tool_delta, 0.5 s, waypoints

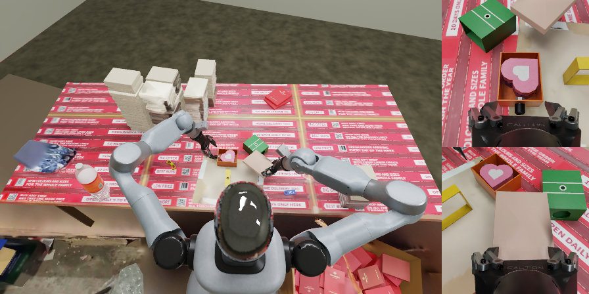R 216 1109 618, -35 87 35, 71 0 70, 81. L -48 1117 725, 50 87 -4, -8 0 -100, 80. Camera 1192, -1 83 56, 100 2 0

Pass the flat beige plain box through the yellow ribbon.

R482428524534500440459 L500500500500500500499
